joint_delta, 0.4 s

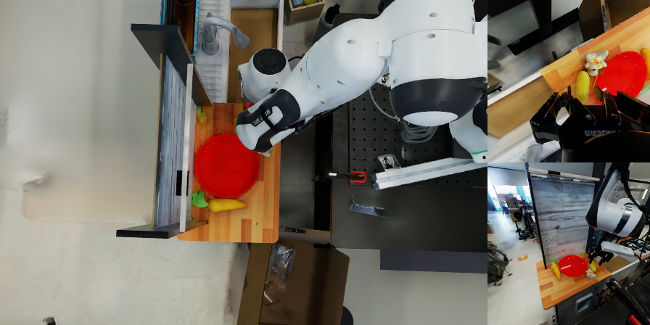R joints -2 53 4 -115 50 168 -25, 537 6 41, 7 21 -97, 40 89 22, 57. Camera 547 225 1275, 1 -9 -100, -100 -7 0

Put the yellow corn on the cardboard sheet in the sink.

R504529506521509529502499
